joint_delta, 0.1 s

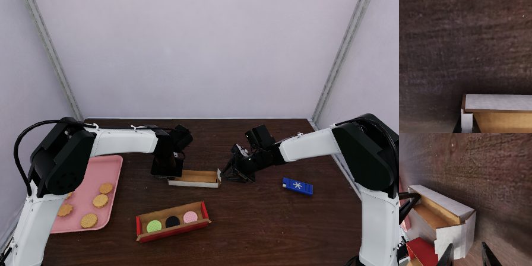R joints 30 115 66 -7 -34 42, 353 -95 39, 13 71 -69, 3 -70 -71, 29. L joints -42 128 96 -46 -11 -37, 368 105 18, 28 1 -96, -7 -100 -3, 8. Camera -161 -2 665, 77 0 -64, 0 -100 0

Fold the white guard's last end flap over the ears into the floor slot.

R519524525506506521501 L500500500500500500492
